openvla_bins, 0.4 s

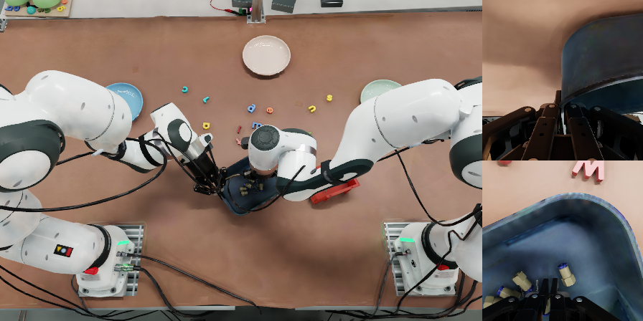R 75 63 1041, 5 33 94, 99 -14 0, 8. L -67 119 992, 47 77 42, 85 -53 1, 5. Camera 1034, -2 -33 -94

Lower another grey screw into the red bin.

126 129 129 128 128 128 24 128 128 128 128 128 128 0
